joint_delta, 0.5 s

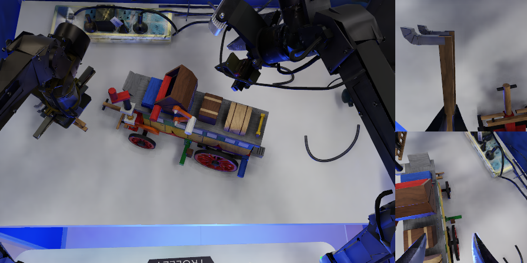R joints 20 98 106 -64 -24 -33, 375 -91 276, 31 57 -77, 87 -49 -1, 48. L joints -18 104 87 -71 -5 -74, 334 212 113, 2 6 -100, 83 -56 -1, 8. Camera -4 10 856, 38 -7 -92, -4 -100 6

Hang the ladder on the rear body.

R500500500500500500499 L517454541410428478492
